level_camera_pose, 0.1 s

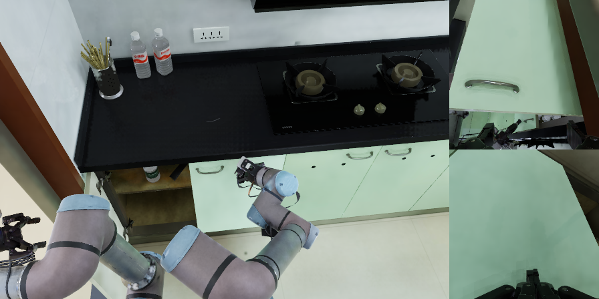R 70 1185 777, -42 66 62, -83 0 -56, 0. L -577 1082 476, 78 47 42, -47 0 88, 87. Camera 1083, 0 80 59, 100 0 0
R517796444458566562417500444000 L356771369578547542453500588087

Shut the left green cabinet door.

R521794441458566562417500444000 L356771369578546542453500588088
